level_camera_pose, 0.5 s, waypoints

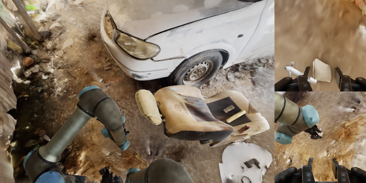R -159 966 178, -7 75 66, 48 61 -63, 40. L -154 1290 497, -9 99 -12, -60 -15 -78, 51. Camera 1171, 0 78 63, 100 0 0
R460742294493575566548561437040 L461822374491599488440485422051

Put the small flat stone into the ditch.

R460741294493575566548561437040 L461826374491599488440485422051
